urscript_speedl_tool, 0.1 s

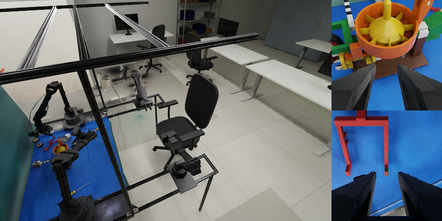R -1059 1115 1008, 2 100 10, -98 0 18, 23. L -703 979 785, -88 46 -8, -9 -1 100, 23. Camera 1182, 0 63 77, 100 0 0

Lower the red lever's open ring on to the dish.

speedl(in_tool([0.011, 0.001, 0.008, -0.02, 0.04, 0.01]), a=5) # right
rq_move(163) # right
speedl(in_tool([0.007, 0.000, -0.003, -0.02, -0.02, -0.03]), a=5) # left
rq_move(170) # left
